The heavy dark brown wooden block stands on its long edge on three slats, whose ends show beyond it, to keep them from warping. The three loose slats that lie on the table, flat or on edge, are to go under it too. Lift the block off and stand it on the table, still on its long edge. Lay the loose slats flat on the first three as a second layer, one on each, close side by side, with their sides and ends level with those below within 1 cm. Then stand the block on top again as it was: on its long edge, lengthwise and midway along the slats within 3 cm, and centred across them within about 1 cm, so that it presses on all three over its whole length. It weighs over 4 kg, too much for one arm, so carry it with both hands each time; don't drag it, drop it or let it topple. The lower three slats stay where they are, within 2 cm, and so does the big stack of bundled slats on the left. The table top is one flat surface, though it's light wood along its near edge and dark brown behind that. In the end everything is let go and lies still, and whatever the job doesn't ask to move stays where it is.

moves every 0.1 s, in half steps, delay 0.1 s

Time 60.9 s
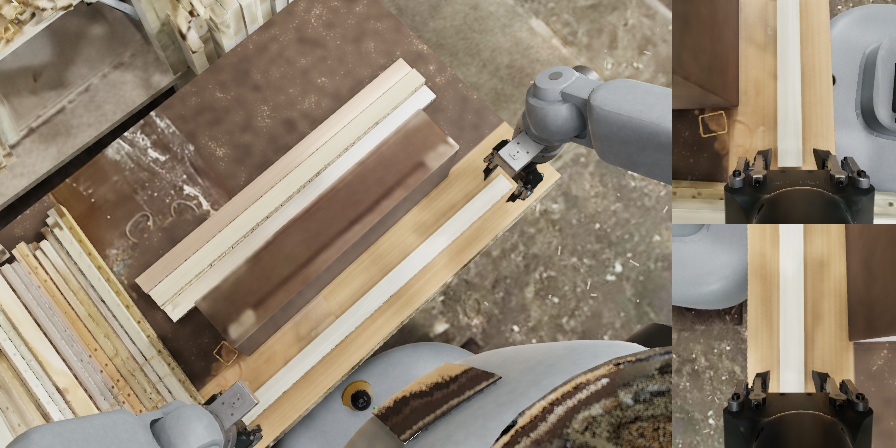C575 R576811348490599491436501577050e631677308 L467810256513598513567501426051e409658231

R499508502500500500460 L501506506500500500460
R500504500500500500460 L501502506500500500460
R497502501500498500461 L502500504500500500460
R497500501499498502470 L501500503500498500471
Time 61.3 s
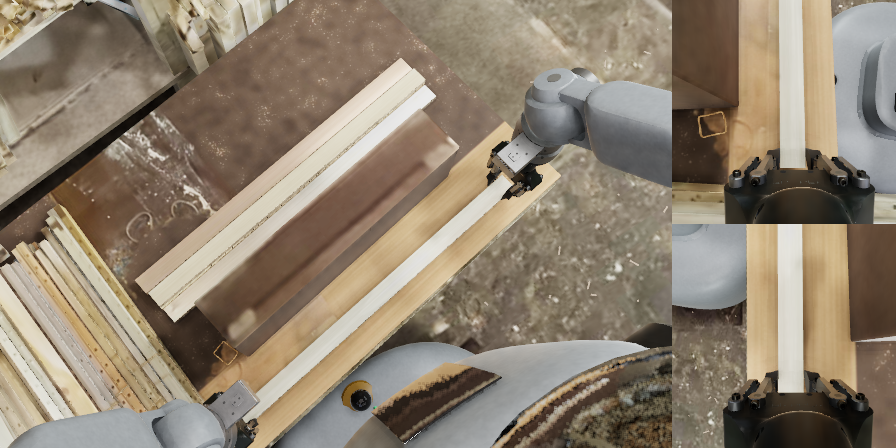C575 R576812348490599491436501577030e630678308 L467811256513598513567501426031e410659232

R498500499499498502470 L501500503500498500470
R498502499500500500470 L499500504500500500470
L499500504
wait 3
R500476500 L502476501
R500450500 L500450500
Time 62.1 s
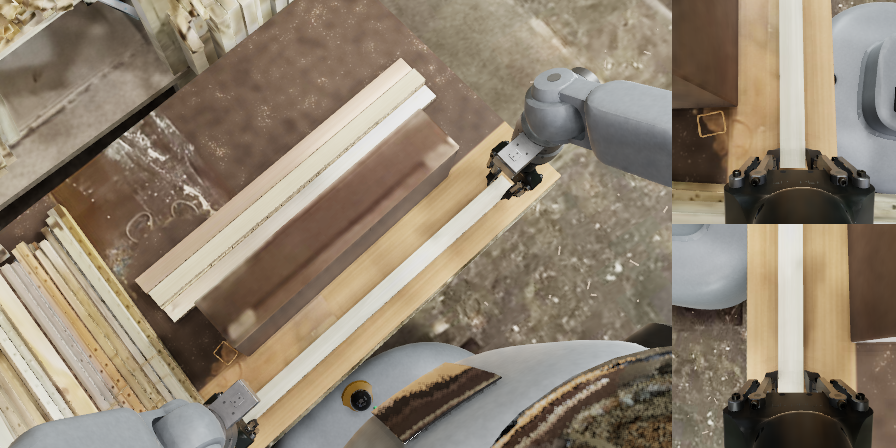C575 R576812348490599491436501577031e631677308 L467810256513598512567501426031e409658231

R500416500 L504416498
R500396500 L504396498
R501384503502498501490 L508386498
R501382503 L508384498502500501490
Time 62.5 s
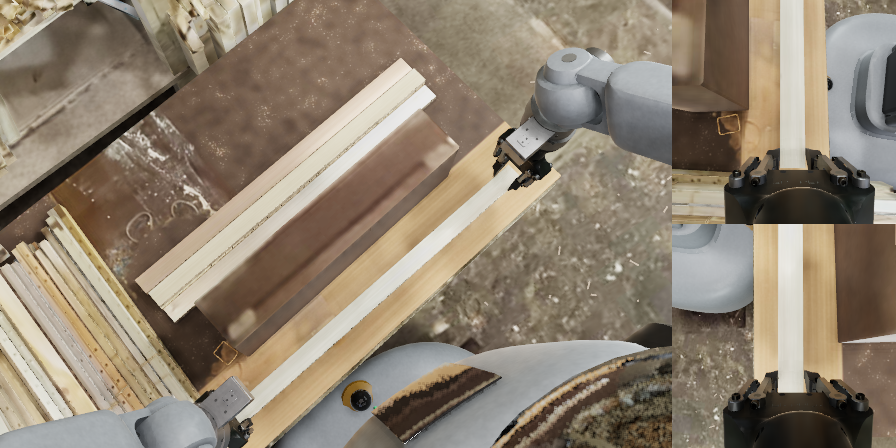C575 R576795348490599490436501577031e638668309 L466794257512598513567501426031e404647227

R499382502503498502490 L509384497
R500384500 L508384496503500499490
R493390510503498502490 L501390506
R487396520 L496396514503500499490
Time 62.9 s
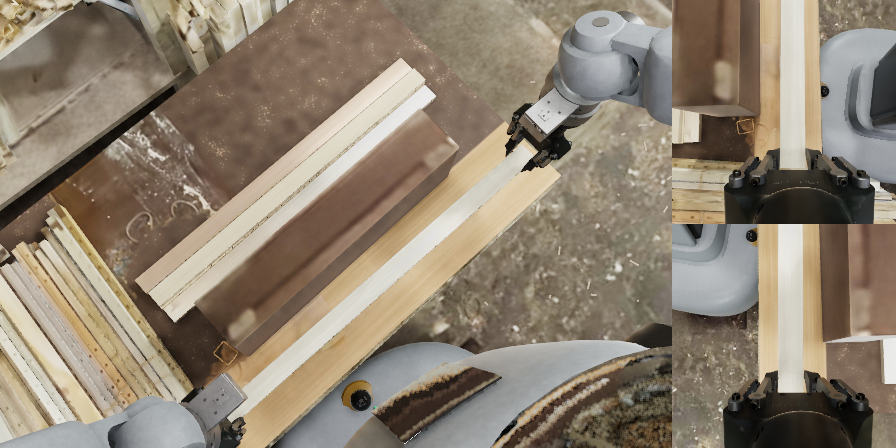C575 R576772349489599492436499577031e645654311 L466771257511598514568503426031e399632218

R474426540505498503490 L481428536503500502490e497432501
R463456552505498503490 L472460546505502503490e502442530
R456484555505500503490e473550508 L460484553504502505490
R453494557504500505490 L458494553
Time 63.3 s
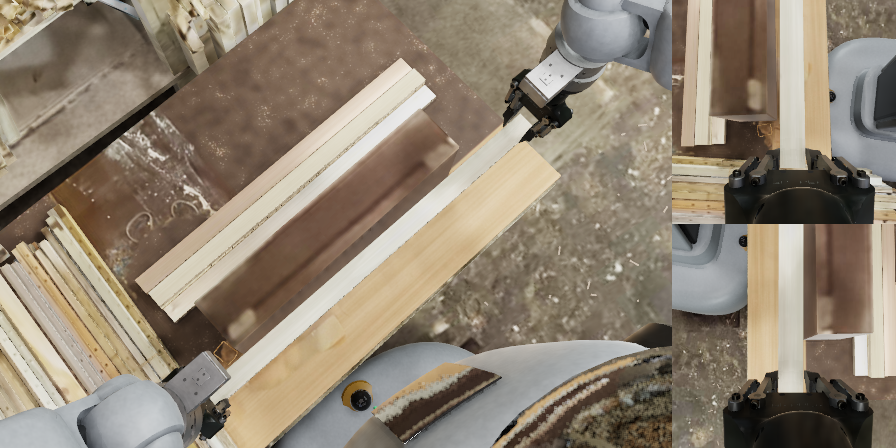C575 R571760356488599494436497576031e645651313 L462758264510598516567505426031e398620217

R454498558 L457498558503500502490
R454496563504500505490 L456500560505500503490e509468544
R453498560 L456500560e512466551
R454500558502500504490 L454500558504500505490
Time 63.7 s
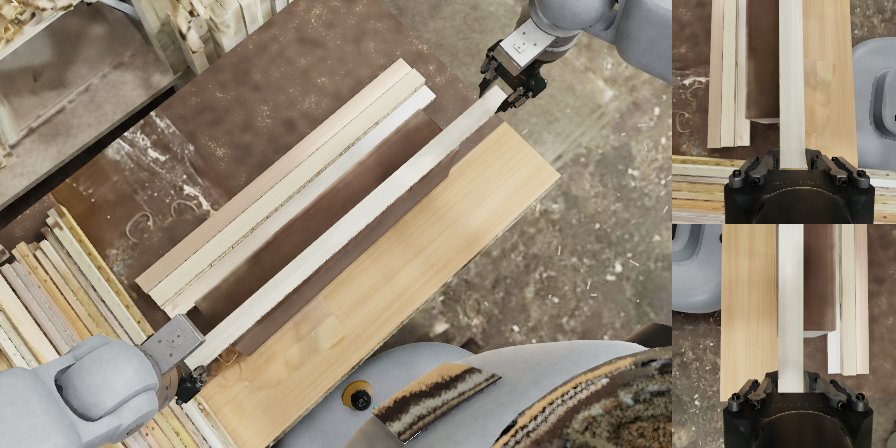C575 R563759367486599496435494576031e639660316 L454758274508598518567508426031e399615222

R453498557504500505490 L454500556505500503490
R455498557e456514534 L458500556503500502490
R454498558502500504490e454510537 L456498560503500502490e512480539
R456498560504500505490 L455498561505500503490e514480540
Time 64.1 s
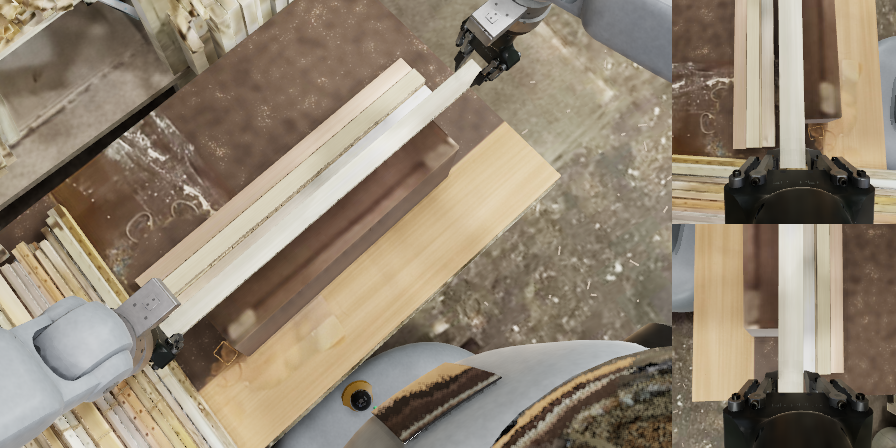C575 R553760379483599498435491576031e628666322 L445758286506598520567511426031e401612229

R455508557504500505490 L455508557504500505490
R458518553505500503490 L458518553504498505490
R467538543 L468538541505498503490
R475554531502500504490 L476554532505500503490
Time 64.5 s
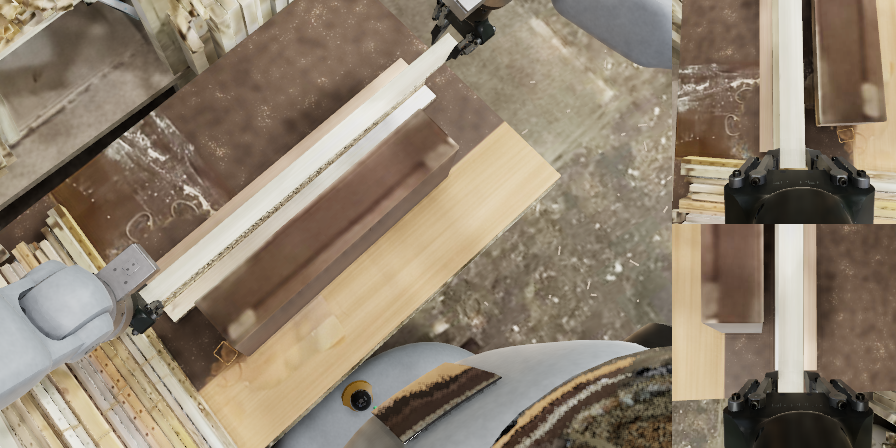C575 R545762391481598502436486575031e619670326 L437760298503597523567515427031e403612236

R490566512e476514503 L487564516
R501568503502502504490e488514497 L496566507503500502490
R506570494 L504568498503500502490
R508572491502500501490 L507570493502500504490
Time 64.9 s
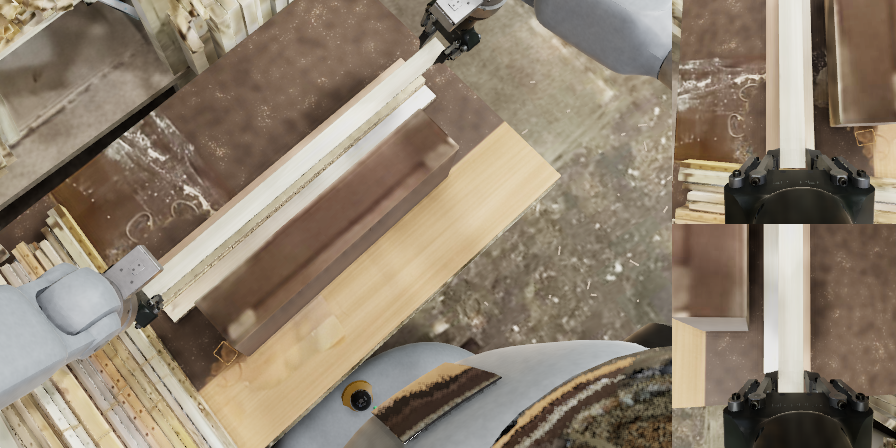C575 R543775394478598504436483575031e614673327 L434773301501597525567518428031e405622242

R508572491502500501490 L506570492
R509570489501500503490 L506566494502500501490
R506544492 L502542497e504540498
R503538495 L501536498e503536495
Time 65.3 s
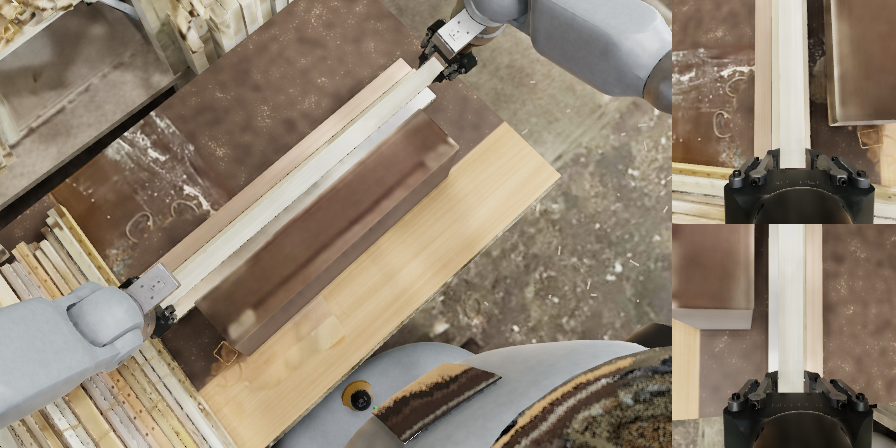C575 R544788392477597505436481575031e611678325 L436786299500596526566520428031e407633245

R500538500 L499536502
R502540497 L501538498502500501490
R501528498 L499526502
R503522499 L499522502
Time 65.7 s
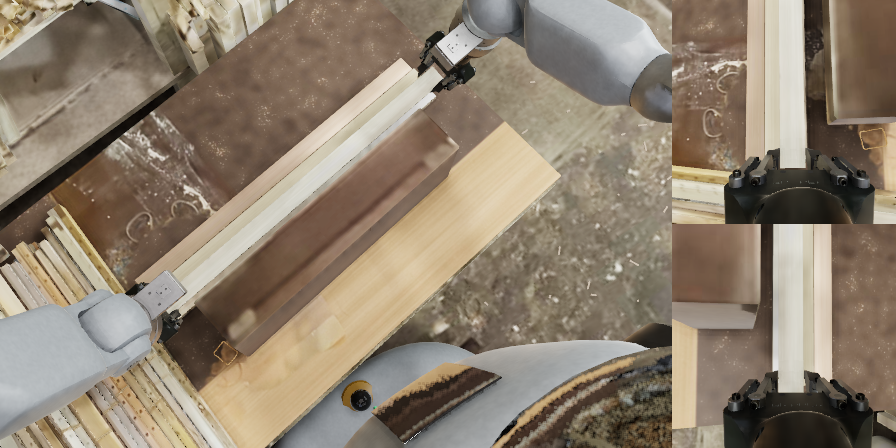C575 R544795392477597505436481575031e608680324 L436793298499596527566520428031e408639245

R502520501 L498520503
R503518499 L501518503
R500516500 L498514503
R500514500 L498514503
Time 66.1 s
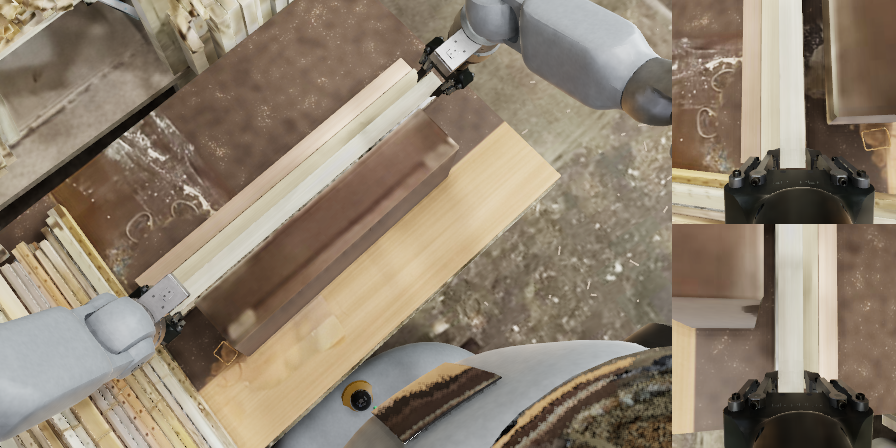C575 R544799392477597505436481575031e606681324 L436797298499596527566521428031e410642246

R500514500 L499514502
R503514499 L501514503
R502508501 L501508503
hold
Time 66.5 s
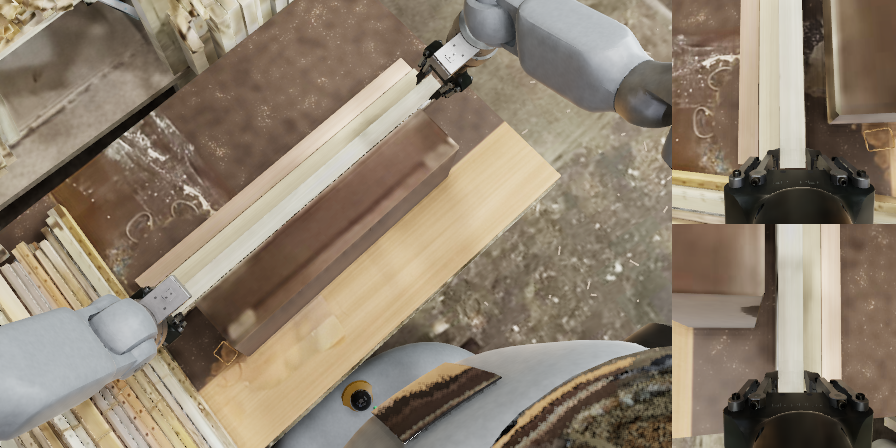C575 R544802392477597505436481575031e604682324 L436800299499596527566521428031e411644247

hold
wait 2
R501514498 L499514502
R501526498 L499526502
R499522497 L498520499
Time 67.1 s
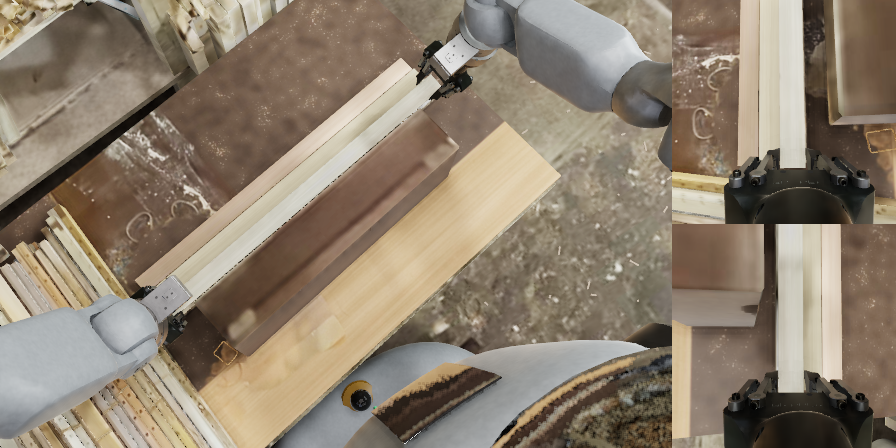C575 R544803392476597505436481575031e603682324 L436802299499596528566521428031e411646247

R499518497 L497516501
R500516500 L499516502
R501518498 L500516500
R500510500 L500508500
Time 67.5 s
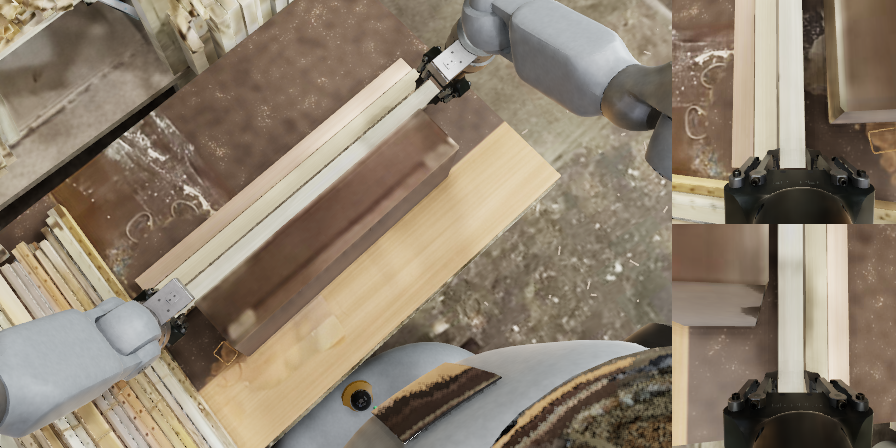C575 R544807392476597505437481575031e600684324 L436805299499596527566521428031e413649248

hold
R500500500502500501514 L500500500500500500514
R500500500502500501514 L500500500500500500514
R501500498500500500513 L500500500500500500513
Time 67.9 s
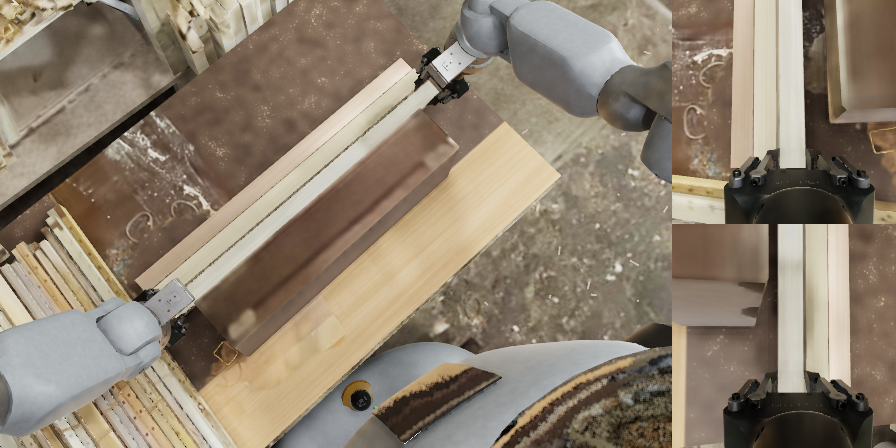C575 R544808392476597505437480575035e599684324 L436806299499596527566521428035e413650248

R503500499500500500505
hold
hold
hold
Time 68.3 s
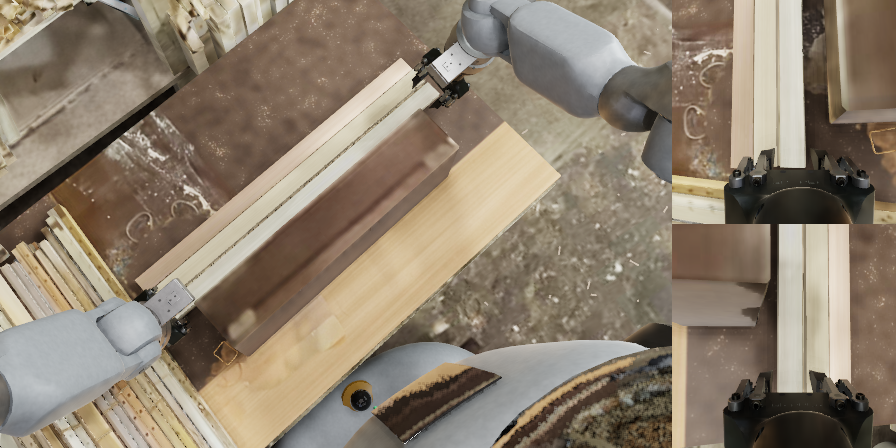C575 R544808392476597505436480575044e599684324 L436806299499596528566521428044e413650248

hold
R497498505 L498500503
R492498509 L493500507
R491498511 L492500509
R490500508 L492500509
R493500507 L496498507
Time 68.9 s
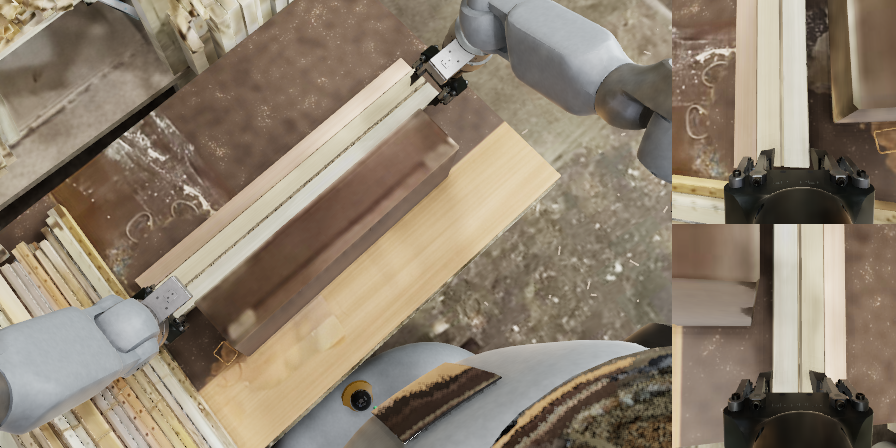C575 R543808393476597506437480575044e598684325 L435806300499596527566521428044e413650248

R494500506 L496498507
R495500504 L497498505
L498498503
hold
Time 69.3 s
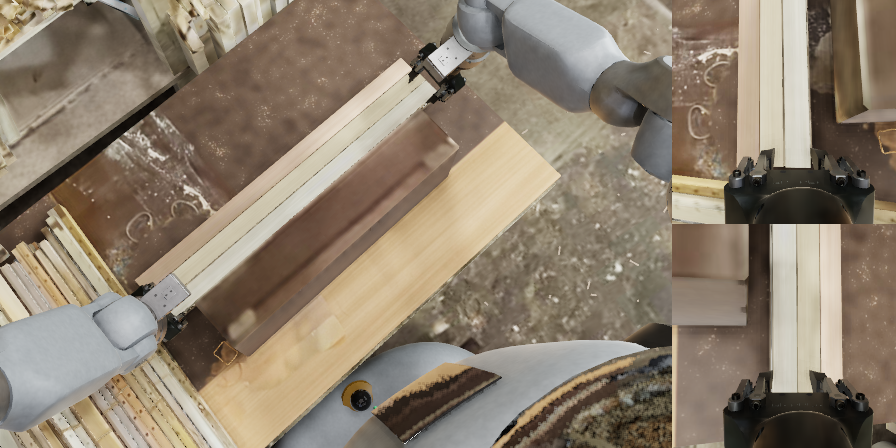C575 R542808394476597506437480575044e597684325 L434806301499596527566521428044e413649248

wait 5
R499478497 L501480498
R502454497 L502460497
R508422491501500498540 L508434491497500501540
R514404483499500494540 L518420480494500498540
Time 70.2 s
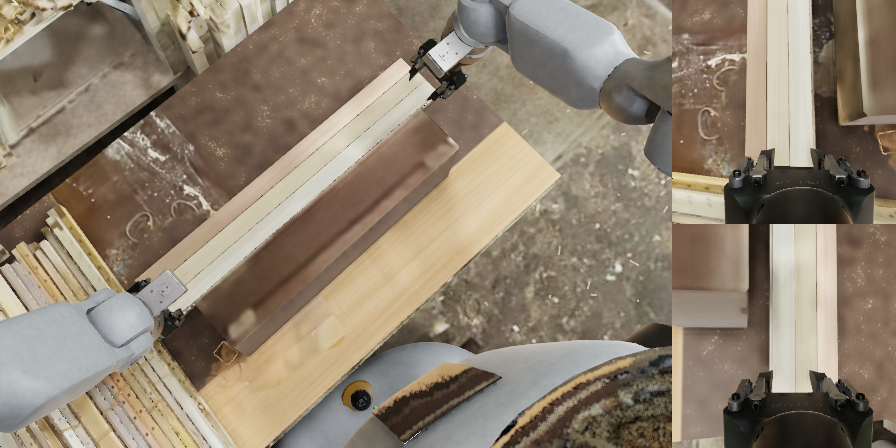C575 R543802393477597505437481575049e601682325 L434800301499596528566521428049e411645247

R513394477499498494540 L528410475492500497540e470436469
R512390474500498493529 L531410468489500498528e473436468
R519392472498498492517 L539410470489500498516
R514392471498496492508 L538408475489498498507
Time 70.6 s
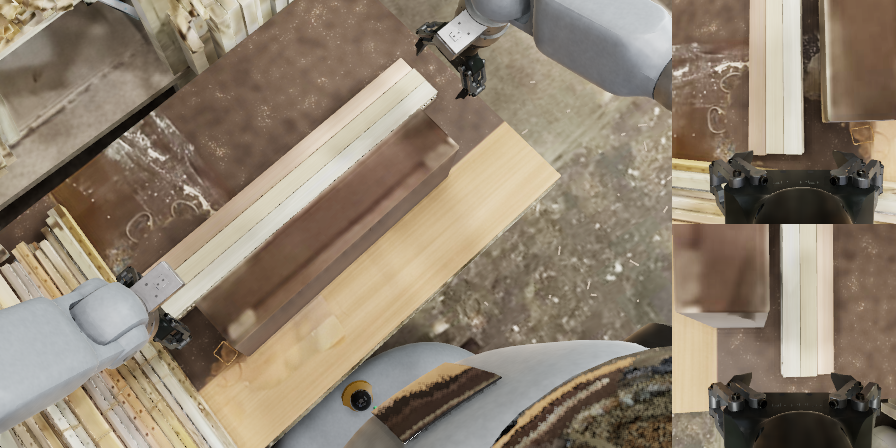C575 R548781388483599504436487576097e615675325 L437782297499598522567517428098e406631242

R507404464498498492500 L540410471488498497500
R494414458498498492500 L540412476488500497500
R476446449499498494500 L549434491491500499500e512442525
R466472446 L555456503494500498500e524454547
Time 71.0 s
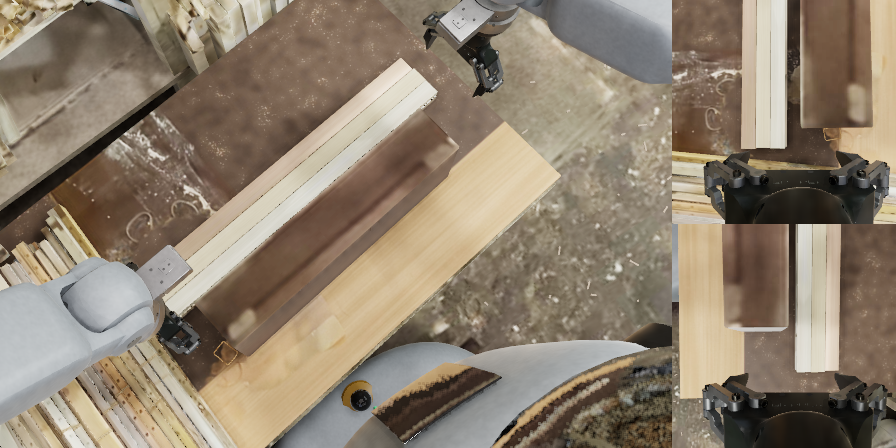C575 R549764381490600502435492576101e622669325 L444765293500599514569510428102e404619240

R463494440499496497500 L556480510494502498500
R464502438e493496507 L551496517
R457506438498498499500e491496511 L554504524497500501500e536500562
R459504442 L554508524494500501500e545496570
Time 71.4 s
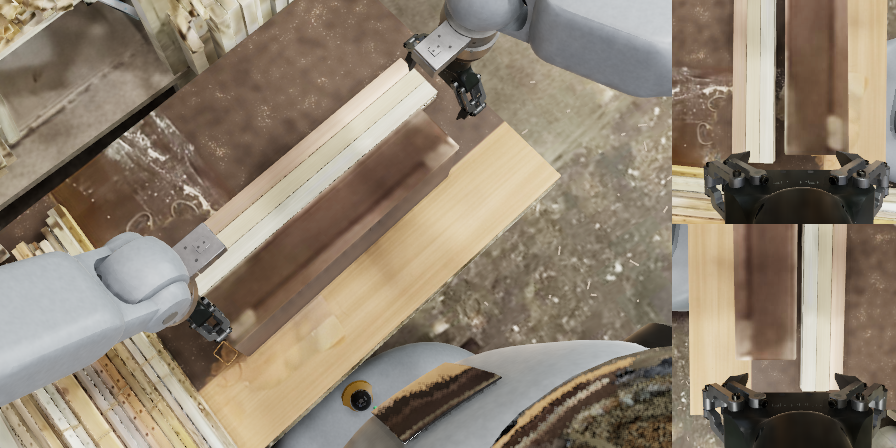C575 R543762371492600501435494575101e622669325 L454760295501599511569508428102e408615248

R458502444499498497500 L546508528
R458504441 L543508529
R473502461 L527506513e536490543
R479500467e491494511 L524504514497500501500e543480547
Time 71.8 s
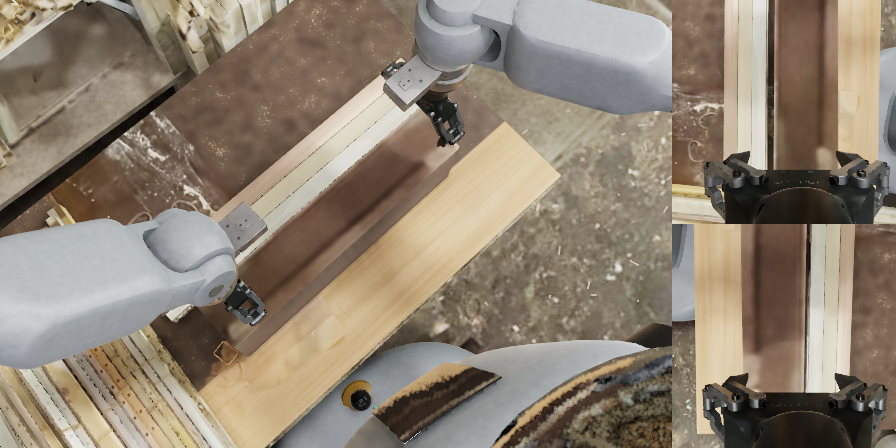C575 R535763360494600501434495575101e619670326 L465762301500600509569506428102e416616260

R482502466499500497500e488492514 L518504517
R479502467 L525506517
R482500476 L516506508e532490531
R487500480 L514504507497500501500e534484532
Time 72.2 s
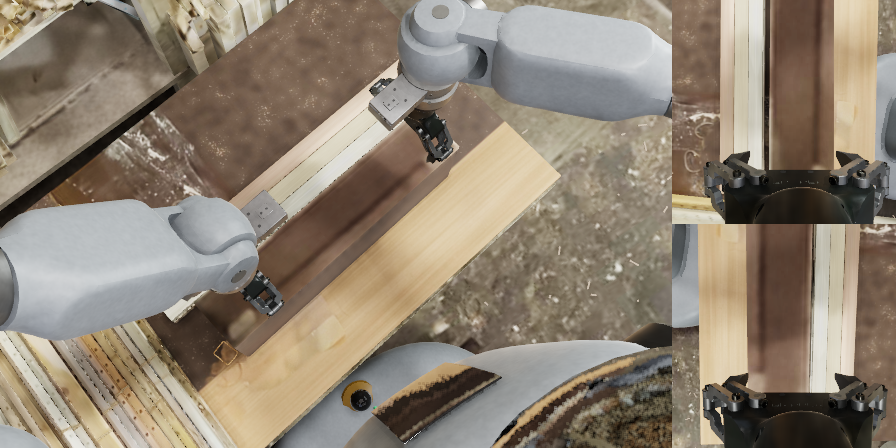C575 R531764354495600501434496575101e616670328 L471762304500600508569506428102e422614267

R488500482 L506502509
R488502482498500499500 L506504506
R489502483e491494511 L509504504
R491500485e492490512 L511504505e519496515
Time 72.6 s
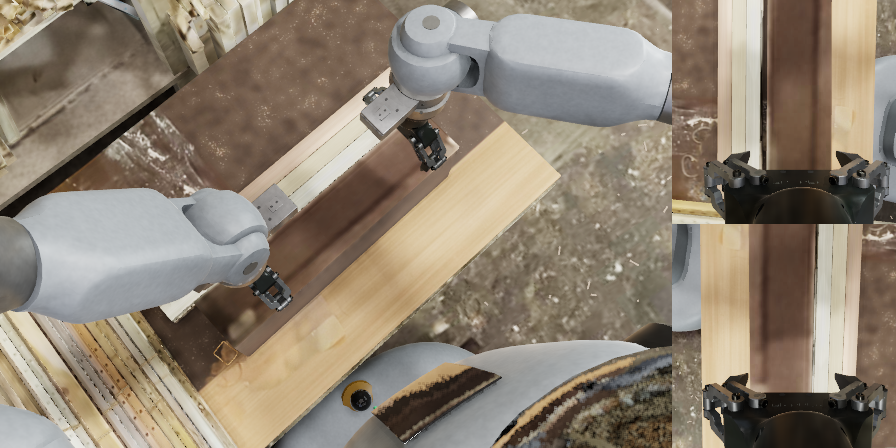C575 R528764350495600500434497575101e615671328 L474763305500600507569505428102e427613272

R493500488 L509502504e521494516
R495500489 L504502505
R496498492
R496498495
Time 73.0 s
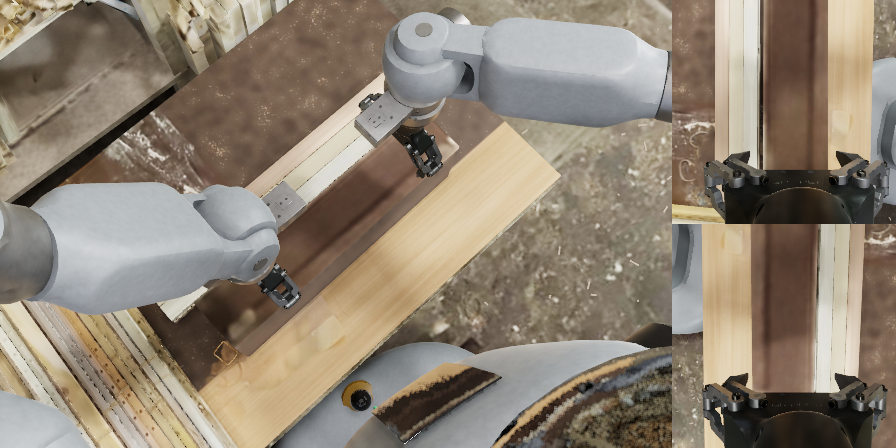C575 R527764348495600500434497575101e614670329 L477763306500600507569505428102e430612274

hold
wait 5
R500520500 L500518500498500499500
R501540498 L501536498
R507550497 L498544499
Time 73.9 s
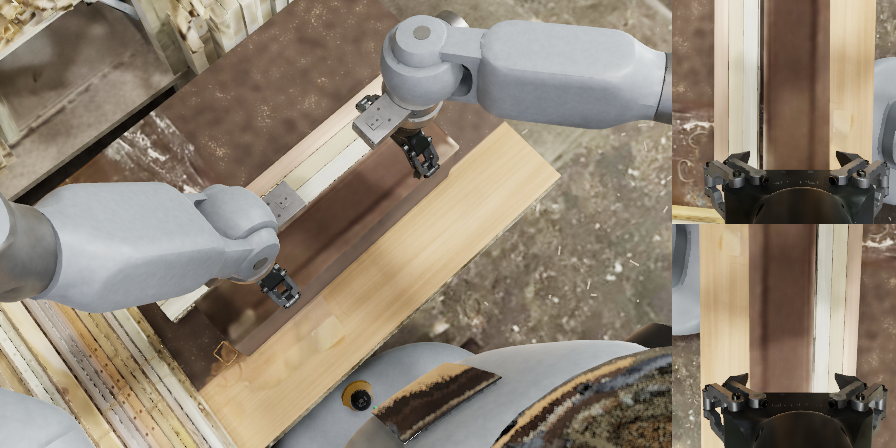C575 R526766348494600501434496575101e613671329 L476765306500600506569504428102e430614274

R507548497 L499542502
R504546501 L498542503
R506548499 L501540503
R506546499 L499538502e498544496
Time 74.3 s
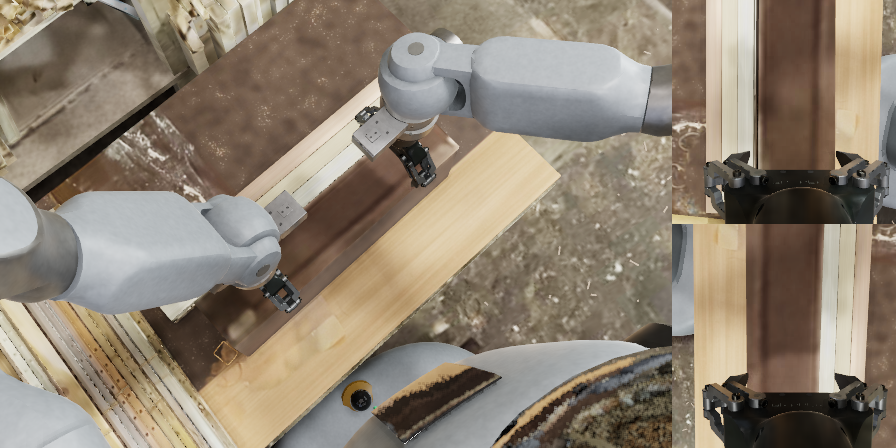C575 R526774348495600501434496575101e612674327 L476773306501600506569504428102e432621276

R506546499 L501538503e494544494
R506528499 L500524500
R507526500 L501518503
R503526502 L499520504
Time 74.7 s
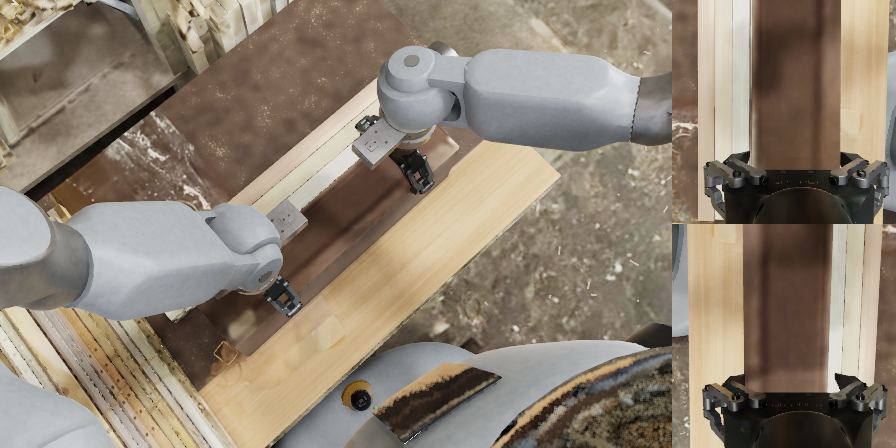C575 R526782348495600500434496575101e610677326 L476781306500600506569504428102e432628276

R504530501 L503524502
R503520499 L500516500
R506516499e494516487 L501512503
R503516499e494518487 L501512503e494518494
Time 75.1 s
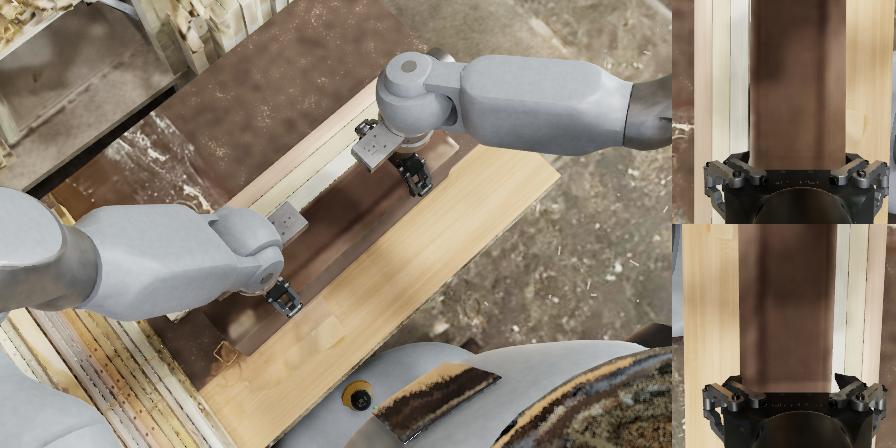C575 R526786348495600501434496575101e609679325 L476784306500600506569504428102e432632276

R504518498 L502514501e494520491
R503516499 L500512500
R503518502 L501512503
R503514502 L501508503
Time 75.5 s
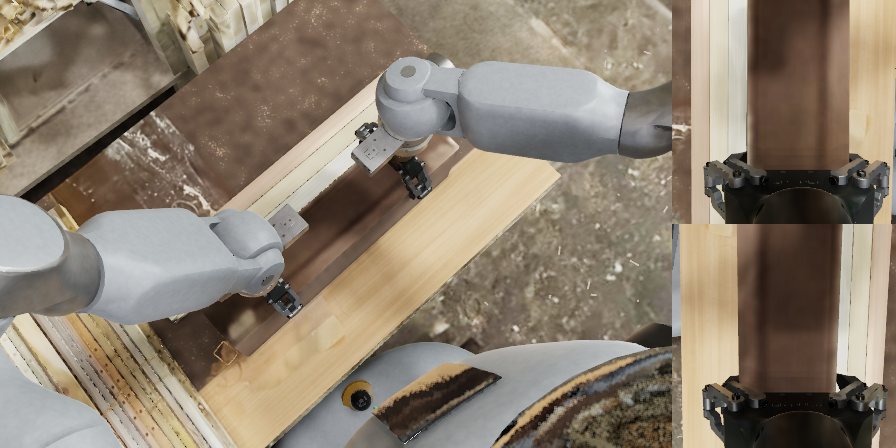C575 R526789348495600500434496575101e608681323 L476787306500600506569504428102e432635275

R504508501498500499460 L502504501500500500460
R504502501498500499460 L502500501500500500460
R502502501498500499460 L502500501500500500460
R502502501498500499460e499506494 L503500499500500500460
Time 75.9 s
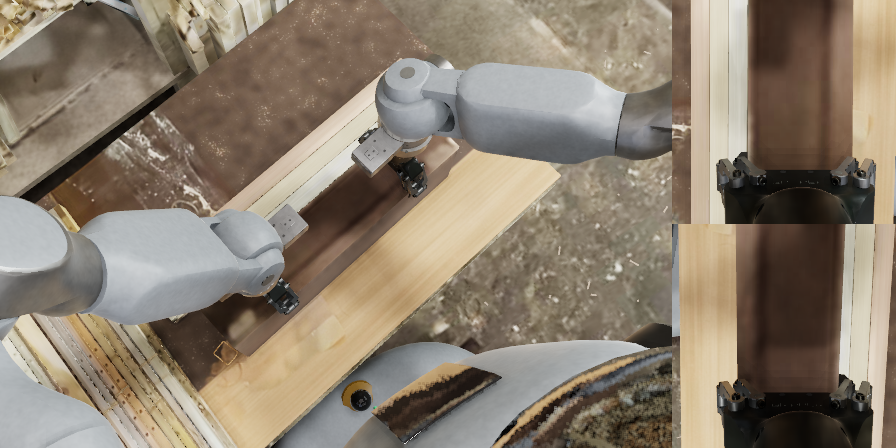C575 R527790348495600500434497575083e608681323 L476788306500600506569504428085e432635275

R502502501500500500460 L503500499500500500460
R502500501500500500460 L503500499500500500460
hold
hold
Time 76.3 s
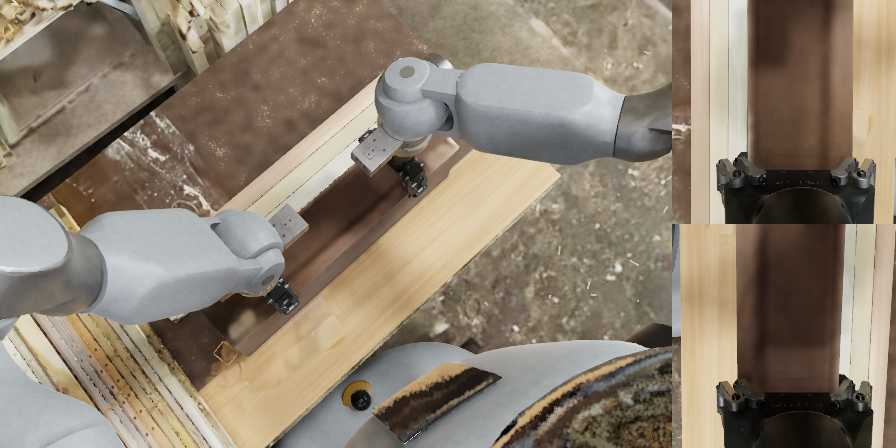C575 R527790348495600499434497575083e607682322 L476788306500600506569504428085e432635275

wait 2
R499498502 L499498502
R497496505 L498498503
R496494507 L496498507
R494492508502500501490 L494496508
R493490510 L495494511502500501490
R494488513 L494492513
R494486513 L495490511
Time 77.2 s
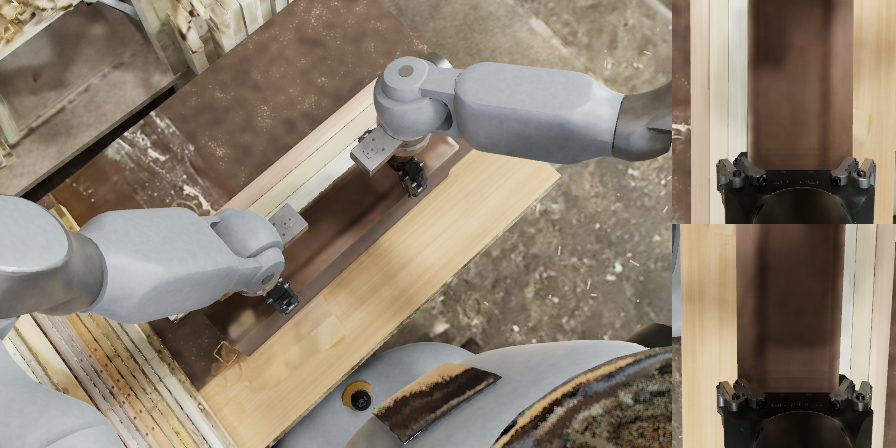C575 R527790348496600499434498575083e607682322 L476788306500600506569504428085e432635275

R494482513e503504495 L495486511
R492478512e506502494 L494482513
R491474513 L493478514
R490470515 L490474515
R490466515 L492472516
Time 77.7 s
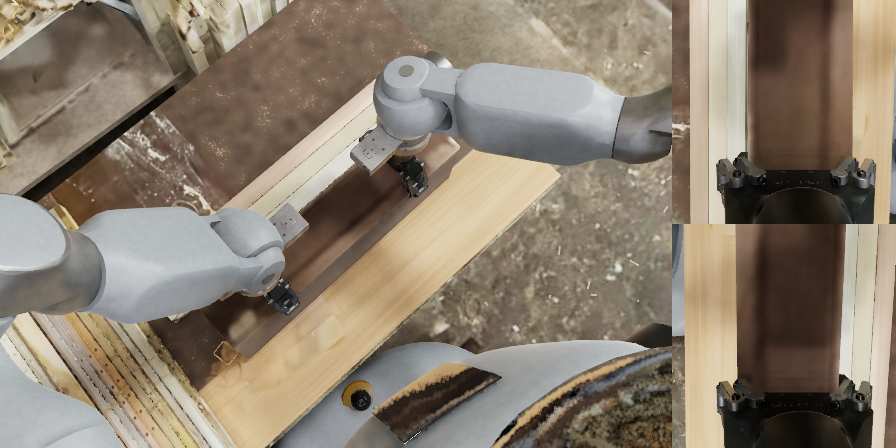C575 R527789347497600499433499575083e607683322 L476786305500600505569503428085e432634275

R490462515 L492468516
R489460517 L491466518
R488458518504500505490 L490466519
R491460518504500505490 L490468519
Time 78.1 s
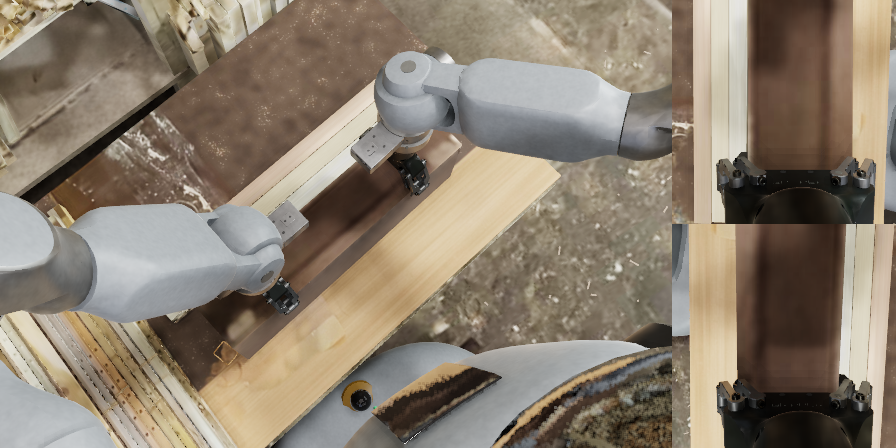C575 R527786347497600499433499575083e608682322 L476783305500600505569503428085e431631275

R489458517 L491468518
R487458516 L490466515
R487458516 L489466517
R489458517 L489466517
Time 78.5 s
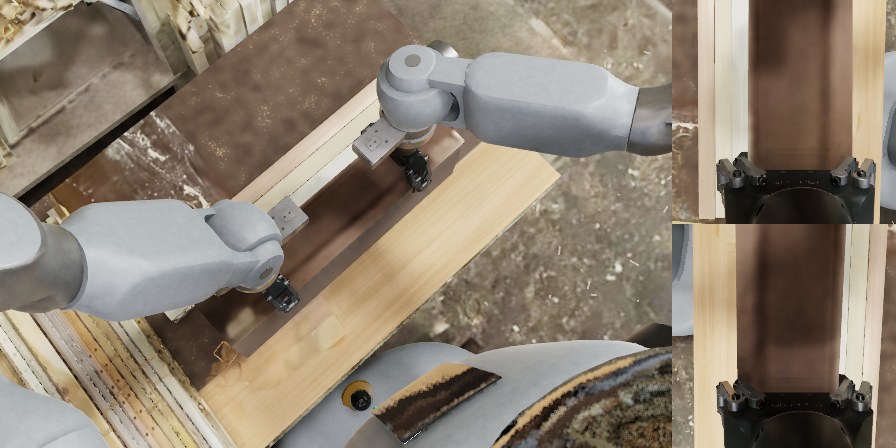C575 R527781347496600499434498575083e610680323 L476778305500600505569503428085e430627274

R488458518 L490468519
R487460520 L487468520
R483462525 L482470527e505466503
R480464527 L480472530e507466504
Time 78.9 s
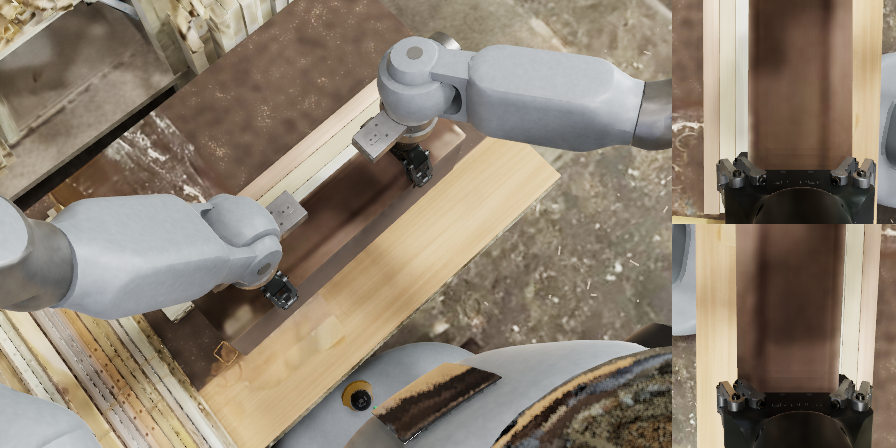C575 R527777348496600499434498575083e610679324 L476774306501600505569503428085e429624274

R475470534 L476480537503502502490
R472476539 L471486541
R469480544 L469488544
R468480546 L468488546
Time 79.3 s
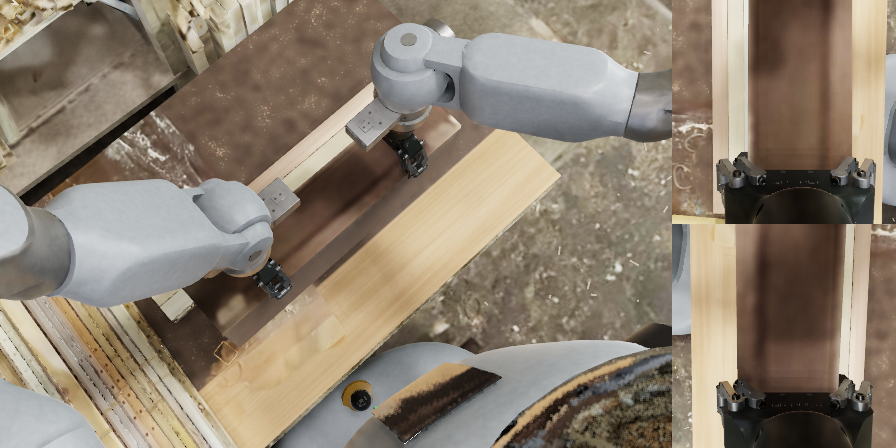C575 R525775351496600499434498575083e608678326 L474772310501600505569503427085e431621275

R468480546e474486526 L466488547
R466478547503502502490e472484527 L465488549
R468480548 L467488550
R468482548 L467490550
